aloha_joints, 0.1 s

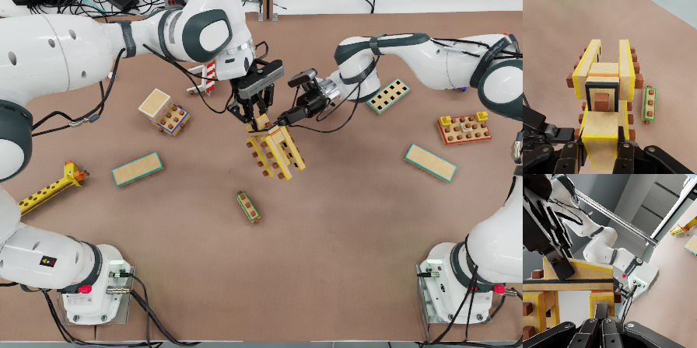R joints -7 60 42 -97 58 101 -83, 380 -7 181, -62 77 12, 38 44 -82, 1. L joints -14 18 -33 -103 -19 110 100, 351 38 259, -43 -25 -87, -63 77 9, 32. Camera -89 23 1038, 35 1 -94, 0 -100 -1
[-0.251, 0.316, -0.577, -1.798, -0.337, 1.925, 1.751, 0.36, -0.125, 1.054, 0.740, -1.689, 1.009, 1.770, -1.448, 0.01]

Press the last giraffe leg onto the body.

[-0.254, 0.325, -0.577, -1.787, -0.332, 1.923, 1.747, 0.00, -0.138, 1.028, 0.756, -1.736, 1.039, 1.806, -1.477, 0.00]
